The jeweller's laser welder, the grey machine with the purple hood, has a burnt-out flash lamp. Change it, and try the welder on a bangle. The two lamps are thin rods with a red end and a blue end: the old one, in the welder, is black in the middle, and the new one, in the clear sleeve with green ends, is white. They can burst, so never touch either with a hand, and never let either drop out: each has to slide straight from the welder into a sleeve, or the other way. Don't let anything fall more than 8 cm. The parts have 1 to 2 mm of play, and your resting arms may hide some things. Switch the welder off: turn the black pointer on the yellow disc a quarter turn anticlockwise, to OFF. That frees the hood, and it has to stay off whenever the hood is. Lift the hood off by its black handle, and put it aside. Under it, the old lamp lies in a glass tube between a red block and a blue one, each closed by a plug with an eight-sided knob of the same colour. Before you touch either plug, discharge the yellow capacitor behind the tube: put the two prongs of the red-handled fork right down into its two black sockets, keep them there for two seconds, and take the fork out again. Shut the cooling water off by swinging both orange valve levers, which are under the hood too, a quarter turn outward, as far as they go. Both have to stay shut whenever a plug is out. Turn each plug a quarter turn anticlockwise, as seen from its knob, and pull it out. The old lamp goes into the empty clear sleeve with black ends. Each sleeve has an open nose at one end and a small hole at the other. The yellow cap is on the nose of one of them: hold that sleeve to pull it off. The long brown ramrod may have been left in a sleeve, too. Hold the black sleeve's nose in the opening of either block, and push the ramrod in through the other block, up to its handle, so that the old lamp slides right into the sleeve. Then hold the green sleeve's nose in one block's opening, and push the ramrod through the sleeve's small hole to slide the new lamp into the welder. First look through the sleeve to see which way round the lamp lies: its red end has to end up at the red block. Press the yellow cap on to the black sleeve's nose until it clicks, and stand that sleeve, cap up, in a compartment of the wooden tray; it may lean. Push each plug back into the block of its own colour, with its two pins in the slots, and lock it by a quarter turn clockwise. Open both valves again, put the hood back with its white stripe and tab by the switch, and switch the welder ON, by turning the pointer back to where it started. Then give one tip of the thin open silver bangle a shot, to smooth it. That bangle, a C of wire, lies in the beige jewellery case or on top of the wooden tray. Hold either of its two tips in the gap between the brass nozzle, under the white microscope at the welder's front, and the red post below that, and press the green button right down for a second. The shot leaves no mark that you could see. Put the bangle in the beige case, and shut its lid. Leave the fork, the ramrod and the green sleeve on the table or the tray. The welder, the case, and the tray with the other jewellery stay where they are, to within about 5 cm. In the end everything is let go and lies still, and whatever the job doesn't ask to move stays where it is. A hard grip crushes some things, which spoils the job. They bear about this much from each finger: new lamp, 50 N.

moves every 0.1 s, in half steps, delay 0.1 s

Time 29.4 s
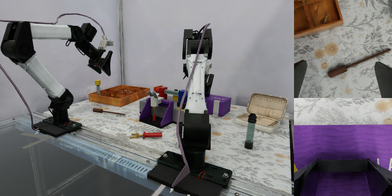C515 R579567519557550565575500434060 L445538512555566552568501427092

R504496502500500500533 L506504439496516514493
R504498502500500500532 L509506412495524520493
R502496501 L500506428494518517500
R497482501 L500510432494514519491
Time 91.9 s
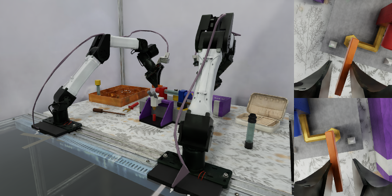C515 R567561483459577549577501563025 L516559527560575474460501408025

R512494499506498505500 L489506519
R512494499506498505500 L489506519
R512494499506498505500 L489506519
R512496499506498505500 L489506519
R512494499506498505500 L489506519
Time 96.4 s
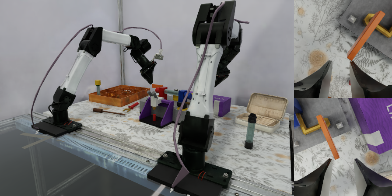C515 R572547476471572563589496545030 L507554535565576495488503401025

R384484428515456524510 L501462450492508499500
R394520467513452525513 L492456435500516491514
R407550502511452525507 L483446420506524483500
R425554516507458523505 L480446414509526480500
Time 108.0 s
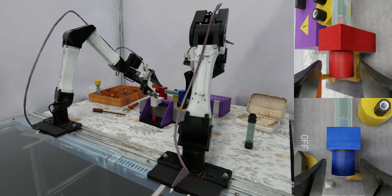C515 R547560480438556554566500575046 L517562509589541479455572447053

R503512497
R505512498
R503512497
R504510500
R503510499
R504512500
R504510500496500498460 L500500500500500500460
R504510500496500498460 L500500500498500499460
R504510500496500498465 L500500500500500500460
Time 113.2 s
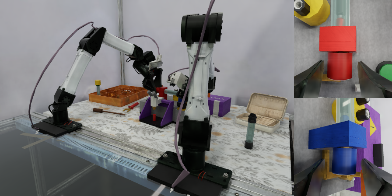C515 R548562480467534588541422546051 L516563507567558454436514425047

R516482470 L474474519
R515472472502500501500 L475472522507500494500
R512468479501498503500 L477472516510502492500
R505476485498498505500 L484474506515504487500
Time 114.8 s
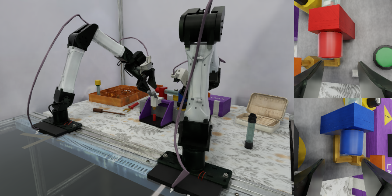C515 R550563475465544582548433557051 L509563509576553462440536429047

R503472503496498514500 L505468513550498463500
R503474503496498514500 L506468511557498458500
R502476505494498513500 L513462515560496455500
R502478505494500513500 L519456517564496450500
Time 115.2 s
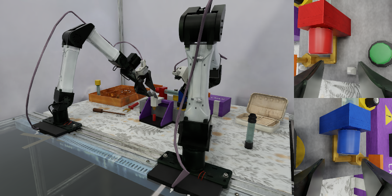C515 R550561474463546581550437559051 L507565508582548469445551434047

R502480505493500515500 L518452519565496448500
R503482503493500515500 L519448522554496459500
R502480505493498515500 L518448523540494470500
R502480505493498515500 L516450523529494480500
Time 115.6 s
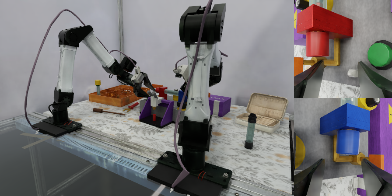C515 R550561475462548579553441561051 L508565508589539476454571447047

R502480505493498515500 L510458518522494486500
R502478505483498523500 L505466513518494489500
R503478503473498531500 L504470511517494492500
R502478505465500539500 L502472510515494491500
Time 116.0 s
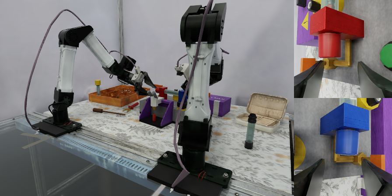C515 R551561476459551576555448565051 L510563509591536478458576450047

R499482497458500545500 L500474509514494493500
R492490488454500549500 L500474509514494493500
R488492483451498550500 L500476509514494493500
R485492480464498541500 L500476509514494493500
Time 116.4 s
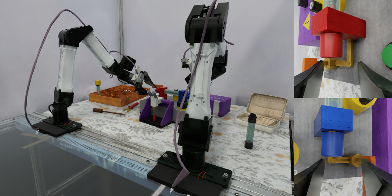C515 R553559479452557567562468571051 L510563509591536478458576451047

R482490477475498531500 L500476509514494493500
R480486476488498521500 L500476509513494495500
R487478485495500515500 L499478508513494495500
R494474495501500512500 L499478506511494494500
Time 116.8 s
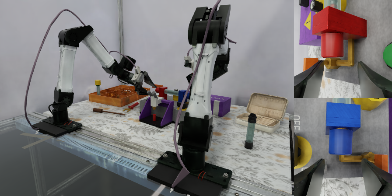C515 R552561477446560559565485575051 L510562510591536479459577451047

R496474498502500510500 L500478504511494494500
R496472500502500510500 L500480504509496495500
R497472501502500510500 L500478504509496495500
R497472501505500509500 L500478504509496495500
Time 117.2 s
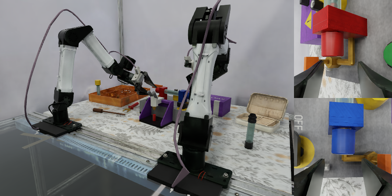C515 R551561476445560558565487575051 L510563510591536480459578452047

R499472502505500509500 L500478504509496495500
R499472502505500509500 L500478504509496495500
R499472502505500509500 L500478504509496495500
R499472502505500509500 L500478504509496495500
R497472503505500509500 L501480503509496495500
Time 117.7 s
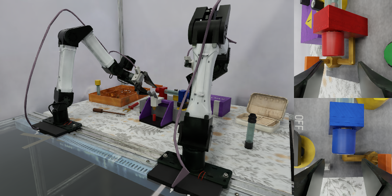C515 R551561476445560558565487575051 L510562510591536481460578452047

R497472503505500509500 L501486503506498496500
R499474502505500509500
R499476502504500506500 L501504503
R499478502504500506500 L499504502
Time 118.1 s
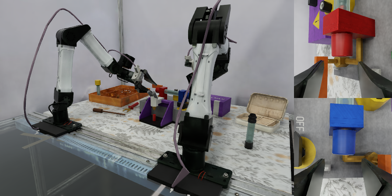C515 R551560476444559558565488575051 L510559510592534483462580454047

R499478502505500504500 L499504502
R498478504505500504500 L499506502
R498478504505500504500 L499506502
R498478504505500504500 L499506502
R499478502505500504500 L499506502
R499478502505500504500 L499506502
R499478502 L499506502
R501480503 L499506502
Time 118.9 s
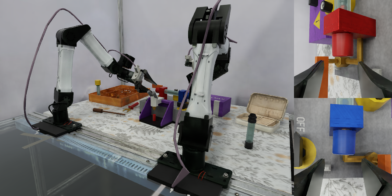C515 R551560476444559558565488575051 L510559510593534483462581455047

R501480503 L499506502
R499482502 L499506502
R500486500 L499506502
R498486499 L499506502
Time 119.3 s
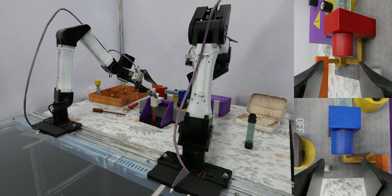C515 R551559476444558559565488575051 L510559510593534483462581455047

R498486499 L499506502
R498488499 L500506500
R500486500 L500506500
R500486500 L500506500
R498486499 L500504500
R500488500 L500504500
R500488500 L500506500
R500488500 L500504500
R500488500 L500504500
R500488500 L500506500
R500488500 L500506500
R500488500 L500506500
R498490499 L500504500
R498492499 L500504500
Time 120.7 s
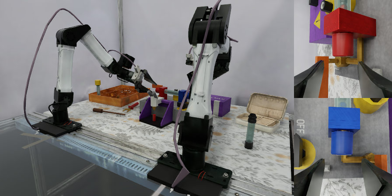C515 R551558476443557559566488575051 L510559510593534483462581455047

R498494499 L500504500
R498494499 L500504500
R493498506 L509508500
R488504512 L517510497
R484508515 L524512495
R485510519 L529510493
R482514520 L530502496
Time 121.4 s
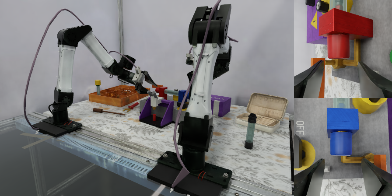C515 R551558477443557560567489574051 L511561510592535483461580455047

R481520518 L530494501
R481524518 L531490503
R484530517 L532490501
R485532513 L530488502
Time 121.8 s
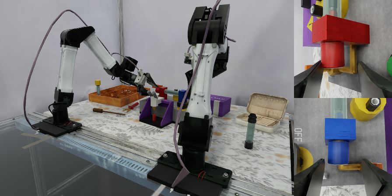C515 R550557479443555561566487574051 L513563509592536483460580455047

R490534508 L523486504
R492536503 L518484504
R493538501494500499500 L515484505
R494538499494500499500 L515484505
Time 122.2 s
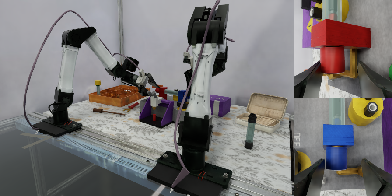C515 R549557481443555562566486574051 L515564508592536483460580455047

R494538499494500499500 L515484505
R492538499493500497500 L515484505
R494538499495500498500 L515484505
R494536499495500498500 L515484505
R494536499495500498500 L514486504
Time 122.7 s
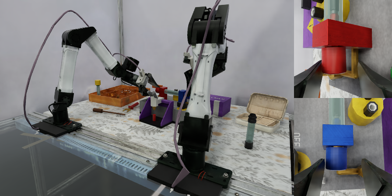C515 R549557481443554562567486573051 L515563509592535483461580455047

R494534499495500498500 L507492499
R494534499495500498500 L503500499
R494534499495500498500
R494532499495500498500
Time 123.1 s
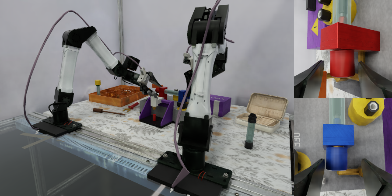C515 R548558480443554562567487573051 L517562509592534483462581455047

R497524501
R504512502
R505504502
R506504501
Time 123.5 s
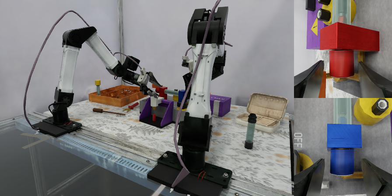C515 R547561480442555560566488574051 L517562509592534483462580455047

R506504501
R506504501
R506504501
R506504501
R506504501
R506504501
R506504501
R504504500
R504502500
hold
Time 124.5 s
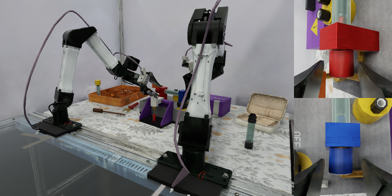C515 R548561480443556560566488574051 L517562509592534483462580455047

hold
hold
R500500500498500499460 L500500500500500500460
R500500500500500500460 L500500500500500500460
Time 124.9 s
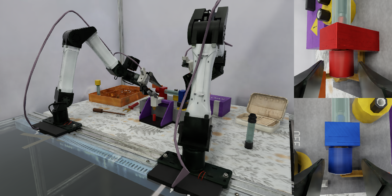C515 R548561480444556560567488574046 L517562509592534483462580455043

R500500500500500500460 L500500500500500500462
R500500500500498500473 L500500500500500500473
R500500500500498500473 L500500500500500500473
R500500500500498500473 L500500500500500500473
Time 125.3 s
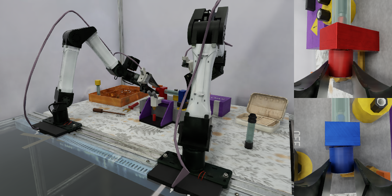C515 R548561480444556560567488574028 L517562509592534483462580455028

R502500501510500492490 L498500499490500508490
R502500501519500482490 L498500499479500517490
R502500501529500474490 L498500499471500526490
R501498503534500469490 L497502497466500531490
R503498503535500466490 L497502497464500532490
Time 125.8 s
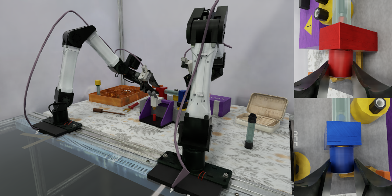C515 R548562480447554565566478572028 L516562509590540480456573448028

R503498503534500465490 L497502497463500529490
R503498503534500463490 L497500497463502529490
R503498503536500464490 L497500497463502529490
R503498503536500464490 L497500497463502529490
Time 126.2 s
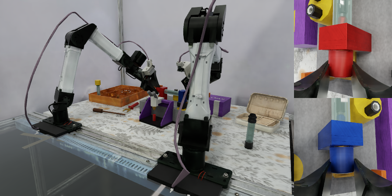C515 R548561480454549574561458566028 L516562509582550473446554435028

R503498503536500464490 L497500497465502528490
R503498503534500463490 L497500497466502526490
R504498502534502463490 L497500497464502526490
R504498502536502464490 L497498497464502526490
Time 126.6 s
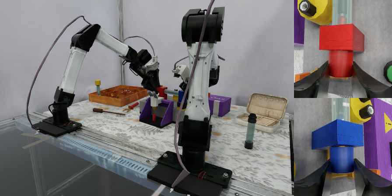C515 R548561481461542582553438558028 L516562508574557464439532427028

R502496501535502466490 L498498495464504526490
R502496501525502474490 L498498495464504526490
R502498501515502482490 L498498495463504523490
R505498498504502491490 L498498495464504521490
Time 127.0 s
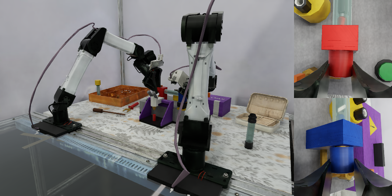C515 R548561481466534588544423547028 L516562508564561453437508423028

R510500493501502494490 L498498495464504521490
R510500492497502497490 L498498495475504513490
R510500492494502499490 L498498495483504503490
R508500493492500503490 L496496500492502494490
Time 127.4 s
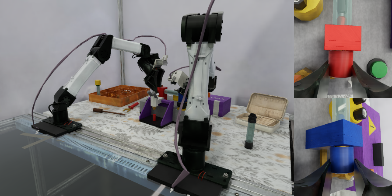C515 R548561481466534588544423546028 L515562508556562445436489424028

R509500491489500504490 L494496504494500493490
R509500489486500507490 L491496505495500491490
R509500489485500509490 L491496505495500491490
R510500487485502509490 L491496505496500489490
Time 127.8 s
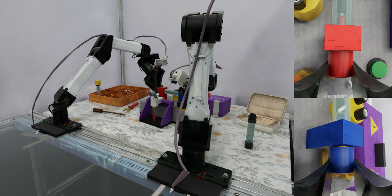C515 R548561481465536587545425549028 L515562508556561444436489424028

R510500487485502509490 L490496507500500491490
R510500487488502508490 L490496507501500492490
R510500487490502507490 L490496507504500491490
R510500487493504506490 L490496507506500492490
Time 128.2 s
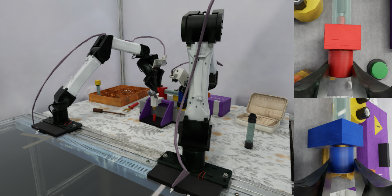C515 R548561481463538585546428552028 L515562508557559443436489424028

R509500489494504504490 L490496508508500493490
R509500489494504504490 L490494508507500494490
R509500489494504504490 L490496508507500494490
R509500489494504504490 L490496508508500493490
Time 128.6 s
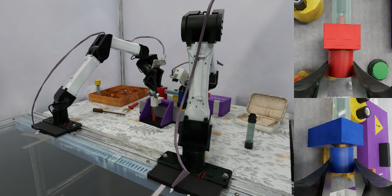C515 R549561480463539585546429553028 L515563508559558444436492424028

R509500489494504504490 L489496510510500493490
R509500489494504504490 L489496510510500493490
R509500491494504504490 L489494510510500493490
R505500494 L487496509510500493490
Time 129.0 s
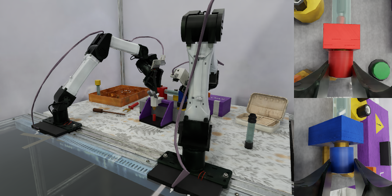C515 R549562480463539584547430553028 L515563508560558445435494424028

L487496509510500493490
R498494504 L486496511510500493490
R498492504 L486494511511500494490
R498492504 L486494511511500494490
